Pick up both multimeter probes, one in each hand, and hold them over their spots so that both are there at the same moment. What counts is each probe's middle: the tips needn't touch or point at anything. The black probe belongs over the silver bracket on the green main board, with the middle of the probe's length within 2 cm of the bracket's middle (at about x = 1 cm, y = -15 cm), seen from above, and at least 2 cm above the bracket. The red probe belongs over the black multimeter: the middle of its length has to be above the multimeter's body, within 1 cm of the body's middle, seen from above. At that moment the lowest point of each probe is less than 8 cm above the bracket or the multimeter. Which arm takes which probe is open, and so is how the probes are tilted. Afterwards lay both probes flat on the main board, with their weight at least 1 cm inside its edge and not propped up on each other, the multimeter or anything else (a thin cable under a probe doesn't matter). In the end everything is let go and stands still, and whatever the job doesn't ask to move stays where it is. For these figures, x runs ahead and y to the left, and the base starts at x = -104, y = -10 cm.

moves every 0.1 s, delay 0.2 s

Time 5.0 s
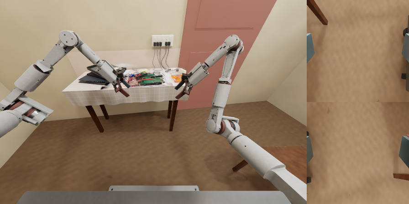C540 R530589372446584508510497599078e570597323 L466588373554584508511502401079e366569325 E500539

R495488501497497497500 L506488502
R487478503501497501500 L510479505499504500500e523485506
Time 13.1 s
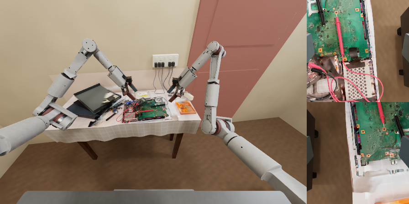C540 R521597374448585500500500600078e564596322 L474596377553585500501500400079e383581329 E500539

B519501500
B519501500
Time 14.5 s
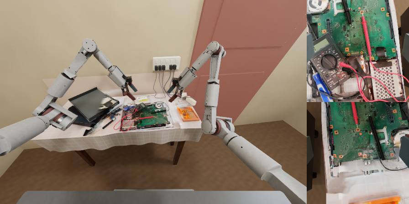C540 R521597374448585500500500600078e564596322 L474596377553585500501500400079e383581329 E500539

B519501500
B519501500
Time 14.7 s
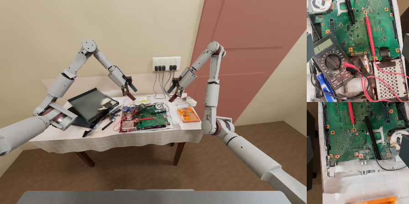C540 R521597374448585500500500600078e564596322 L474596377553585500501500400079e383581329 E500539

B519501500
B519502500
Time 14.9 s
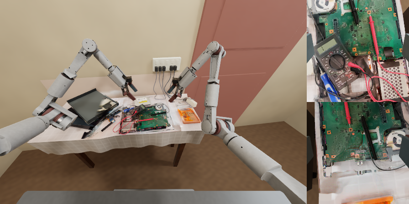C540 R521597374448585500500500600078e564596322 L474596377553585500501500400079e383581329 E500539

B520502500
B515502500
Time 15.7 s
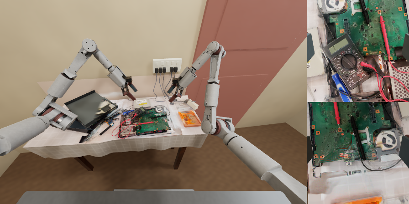C540 R521597374448585500500500600078e564596322 L474596377553585500501500400079e383581329 E500539

R494507500500498499460 L506507493500498501460
R493509499500498499460 L507509492500498502460
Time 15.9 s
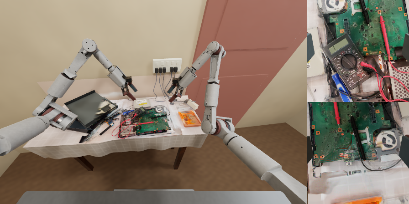C540 R521597374448585500499500600074e564596322 L474596377553585501501500400075e383582329 E500539

R495506499500498499477 L506507494500499501478e511513499
R495507500500498499492e507502502 L506507494500500501494e513515498
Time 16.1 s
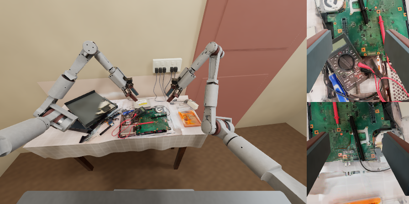C540 R520598375448586500499499600051e564597321 L475598376552585501502500400051e383583328 E500539

R494508500500498499500e508503502 L508508492500499501500
R496510500500498498500 L507509492
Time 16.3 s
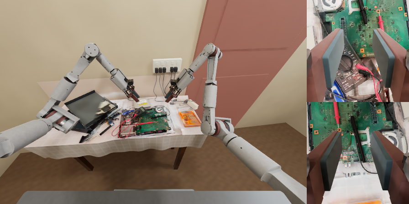C540 R519599374449586499497499600029e564597321 L476599375551586502503501400029e385585328 E500539

R495510500500497498500 L507510492500499501500
R494510500500497498500 L507510492500498502500e510512498
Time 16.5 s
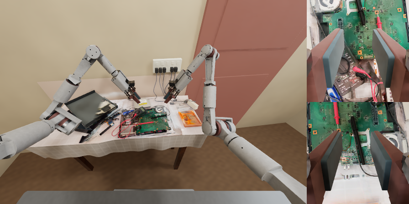C540 R517602374450587498495499600028e565598321 L478601373550586502504501400029e387588328 E500539

R494510500500497498500 L507509492e511513497
R494508499 L507509492499499501500
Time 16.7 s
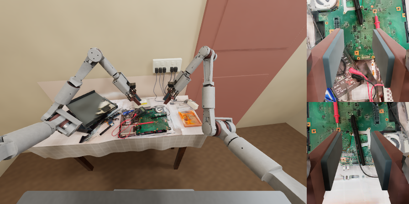C540 R517604374451587497493499600028e565599321 L479604372549587503505501400029e388590327 E500539

R495509499500498499500e505502501 L506509493
R495510500500497499500e507502501 L506510494500498501500
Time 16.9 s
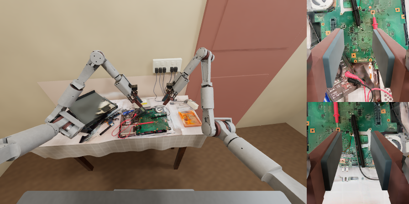C540 R515606374452588496491499600028e565599321 L481605370549587503506501400029e390592327 E500539

R496512501500497498500 L506511493500498502500
R495511500500497498500 L506511493
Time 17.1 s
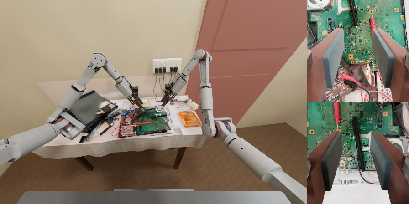C540 R514608374453588495488499599028e566600321 L482608369548588504507500400029e391594327 E500539

R495511499500497498500 L506511493500498502500e508511497
R495511500500497498500 L506511493e509511497
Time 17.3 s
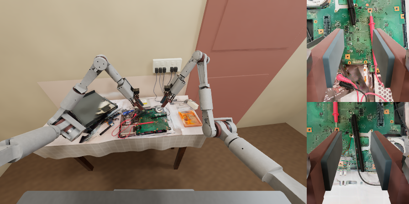C540 R513610375454589495487499599028e566600321 L483610367546589504509500400029e392595326 E500539

R495510500500497498500 L506510493500499501500
R496510499500497498500 L504511495500498502500
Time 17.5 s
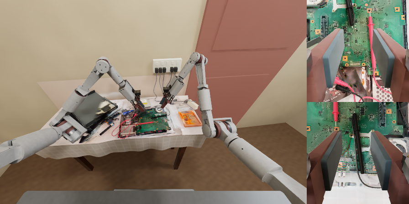C540 R512612374455589494484499599028e566601320 L484612366545589505510501401029e393597326 E500539

R496511499500497498500 L504512495
R496512500500497499500 L505512494499498501500
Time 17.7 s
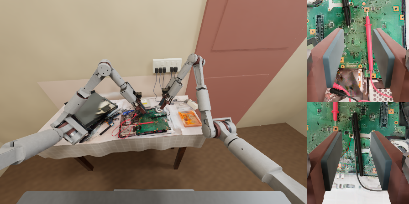C540 R511615374457590493482499598028e566601320 L485614365544590506512501401029e394599325 E500539

R496512500500497499500e505502501 L504513495499498502500
R496513499500497498500e505501501 L504512495500498502500
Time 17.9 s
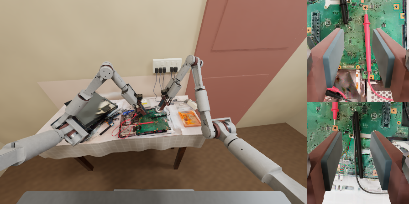C540 R510617374458590492480500598028e566602320 L486617364543590506513500401029e395601324 E500539

R498512500500497497500 L504511495
R498510500500497498500 L504510496500499502500
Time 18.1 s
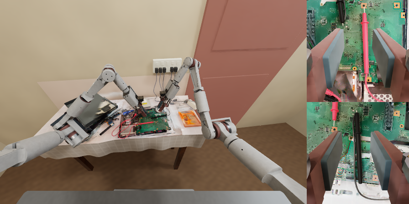C540 R509620374459591491477499597028e566602320 L487620363542591506515500401029e395602324 E500539

R498506500 L502507497
R499506500 L502506498
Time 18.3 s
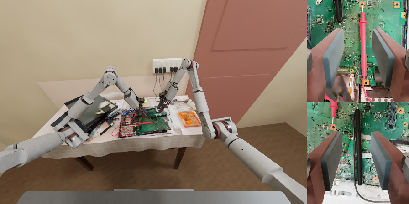C540 R509622374461591490475500597028e566602320 L488622362541591507516501401029e396603323 E500539

R499507500 L501507499
R499508500500499499500 L501508499
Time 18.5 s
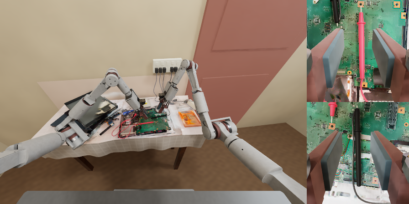C540 R508624374461592490474500597028e566603320 L488623362540591507516501401029e396604323 E500539

R499507500 L501508499
R500507500 L501507499500499500500
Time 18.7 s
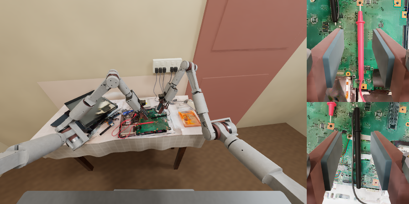C540 R508625374462592490474500597028e566603319 L489625361540591507516501401029e396605323 E500539

R499506499 L500506499
R499505499 L500505499
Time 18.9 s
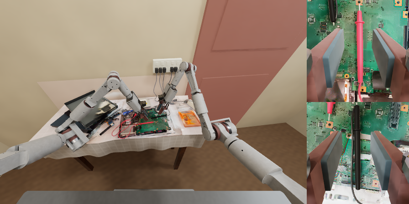C540 R508627375462592490474500596028e566604319 L489627361540591507516501401029e396606322 E500539

R500505500 L500504499
R500505500500499500500 L501504499
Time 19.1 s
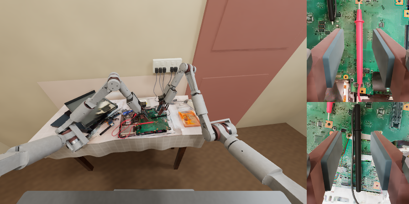C540 R508628374462592489474500596028e566605319 L489628361540591507517501401029e396607322 E500539

R500504500 L501504499
R499503500 L500504499
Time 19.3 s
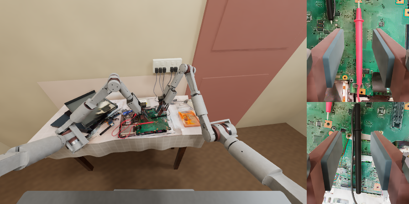C540 R508629374462592489473500596028e566605318 L489629361540591507517501401029e396607321 E500539

R499504500 L500504500500499501500
R500504500 L501504500
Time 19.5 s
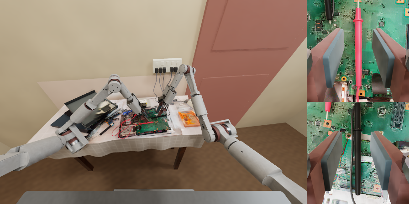C540 R507630374462592489473500596028e566606318 L489630361540591507517501401029e396608321 E500539

R500504500 L501504499
R500504500500499499500 L500504499
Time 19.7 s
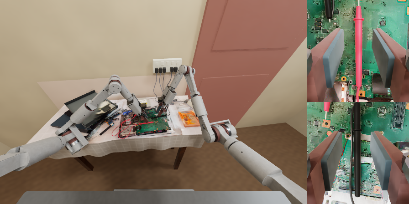C540 R507631374462592489473500596028e566606318 L489631361539592508517501402029e396608321 E500539

R499504499 L500504499
R499504500 L501504499
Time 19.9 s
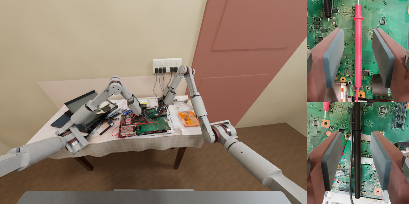C540 R507632374462592489472500596028e566606318 L489632360539592508518501402029e396609321 E500539

R500503500 L501503500
hold
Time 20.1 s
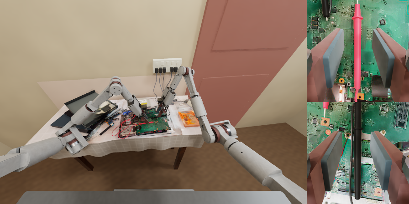C540 R507633374463592489472500596028e566607318 L489632360539592508518501402029e396609320 E500539

hold
hold
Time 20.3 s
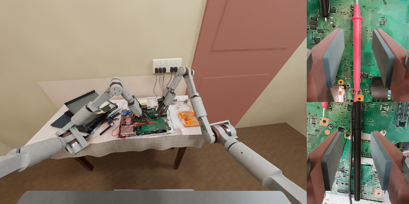C540 R507633374463592489472500596028e566607318 L490633360539592508518501402029e396609320 E500539

hold
R501501500 L500501500
R502503500 L500503501
R502504499 L500504501
R503503500 L500503500
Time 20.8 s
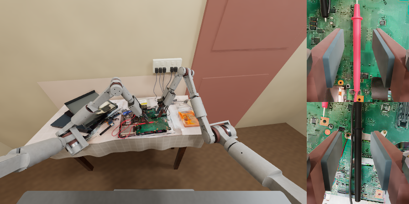C540 R507634374463592489472501596028e566607317 L490633360539592508518501402029e396610320 E500539

R502503500 L500503500
R500504500 L500504500
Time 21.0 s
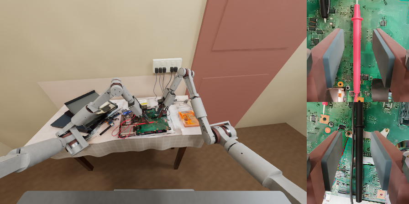C540 R508635374463592488472501596028e567608317 L490634360539592508518501402029e396610320 E500539

R500504500 L500505500
R500503500 L500504500
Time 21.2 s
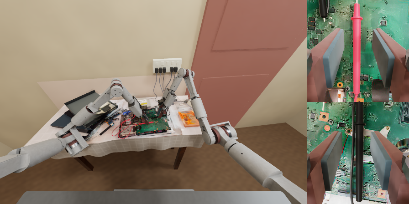C540 R508635374463592488472501596028e567608317 L490634360539592508518501402029e396610320 E500539

R500504500 L500504500
R500504500 L500504500
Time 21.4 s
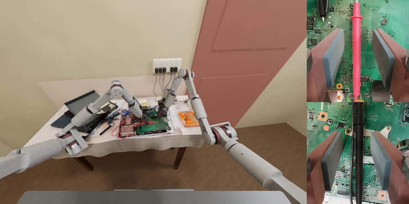C540 R508636374463592488472501596028e567609317 L490635360539592508518501402029e396611319 E500539

R500504500 L500504500
R500503500 L500503500
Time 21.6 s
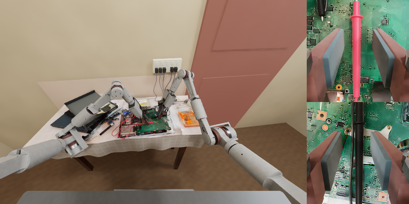C540 R508637374463592489472501596028e567609316 L490636360539592508518501402029e395611319 E500539

R500504500 L500504500
R500500500 L500500500
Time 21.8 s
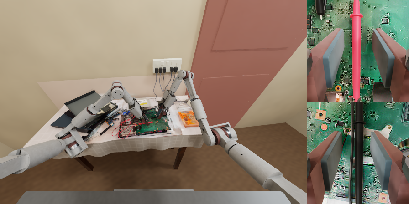C540 R508638374463592489472500596028e567610316 L490637360539592508518501402029e395612319 E500539

R500500500 L500500500
R500500500
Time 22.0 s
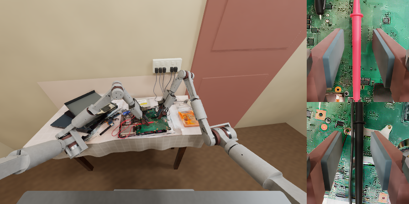C540 R508638374463592489472500596028e567610316 L490637360539592508518501402029e395612318 E500539

R501499500
R501499500 L499499500
R500498500 L499498500
R500498499
hold
R500497500500500500471 L500498500500500500472
R500496501500500500471 L500497500500500500472
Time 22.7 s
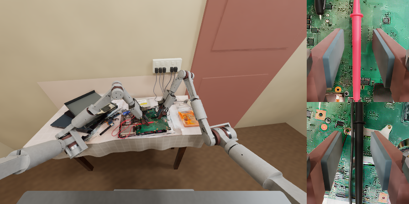C540 R508638374463592489472500596028e567610316 L490637360539592508518501402029e395612318 E500539

R500498500500500500483 L500498500500500500483
R500499500500500500493 L500499500500500500494
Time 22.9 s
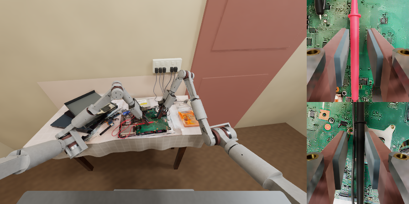C540 R508637374463592488472501596012e567610316 L490637360540591508518501402013e395612318 E500539

R500499500500500500493 L500499500500500500494
R500500500500500500493 L500499500500500500494
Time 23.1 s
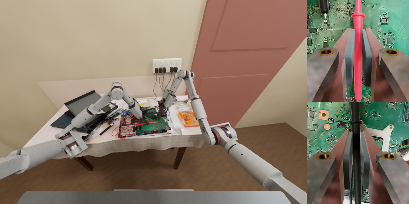C540 R508637374463592489472501596007e567609316 L490637360540591508518501402007e395612318 E500539

R500494501 L498489502
R500487501 L496479505
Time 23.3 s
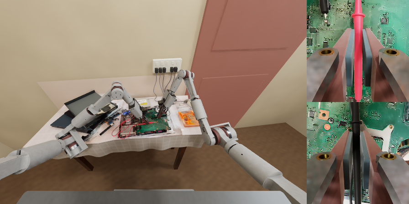C540 R508637374463592489472501596007e567609316 L490637360540591508518501402007e395612318 E500539

R499487501 L495481508
R499490501 L494486509
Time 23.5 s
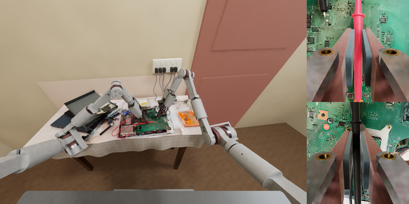C540 R508636374463592489471500596007e567608317 L489635360539592508517501402007e395610319 E500539

R500492501 L494489508
R500493501 L494489508
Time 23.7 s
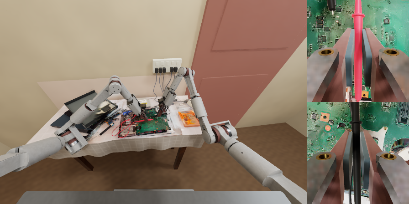C540 R508634375463592489471500596007e567607318 L489632362539592508518501402007e395608320 E500539

R499493501 L494489508
R499493501 L494488508
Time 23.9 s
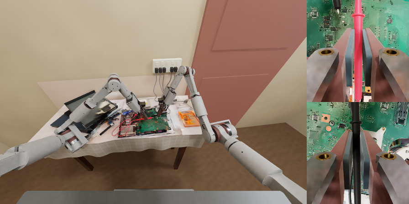C540 R508632375464592489471500596007e567606318 L487629364540592508517501402007e395606322 E500539

R500493501 L494489508
R500495501 L496493505
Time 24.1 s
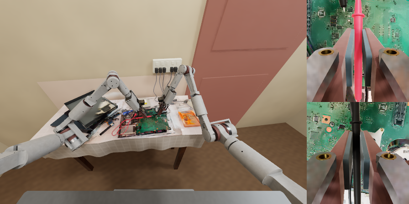C540 R508631375464592489471500596007e567605319 L486627365540592508517501402007e395605322 E500539

R500497501 L495495506
R499497501 L493495509
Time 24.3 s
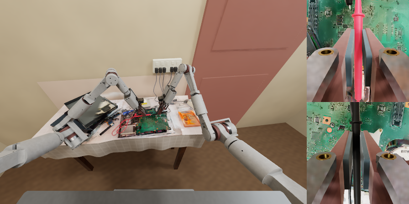C540 R508629375464593489471500596007e567604319 L485625367540592508517501402007e394603323 E500539

R499496501 L492495511
R500496501 L492495511
